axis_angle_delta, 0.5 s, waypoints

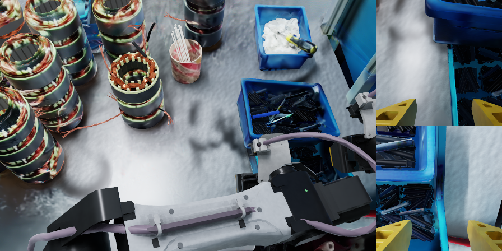R 242 -351 144, 40 6 -91, 10 -99 -3, 49. L 207 -170 129, 66 1 -75, 6 -100 4, 48. Camera -15 -21 715, 50 -2 -86, -4 -100 0

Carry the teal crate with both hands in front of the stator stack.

right position: 0.1 0.0 -0.6; rotation: 0.90 -0.31 0.30 1.7; gripper: 4.9
left position: 0.5 -1.1 -0.3; rotation: -0.25 -0.79 0.57 3.9; gripper: 4.9
